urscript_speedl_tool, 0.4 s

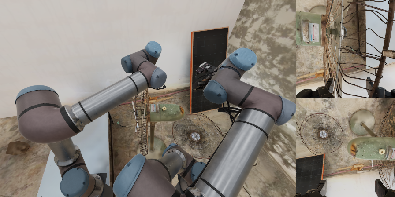R 293 491 515, -3 88 47, -100 -2 -3, 88. L -63 546 671, -27 90 35, -96 -25 -11, 63. Camera 1294, -2 73 68, 100 3 0

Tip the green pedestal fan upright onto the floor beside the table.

speedl(in_tool([0.000, 0.000, 0.000, 0.00, 0.00, 0.00]), a=5) # right
rq_move(0) # right
speedl(in_tool([0.000, 0.000, 0.000, 0.00, 0.00, 0.00]), a=5) # left
rq_move(175) # left
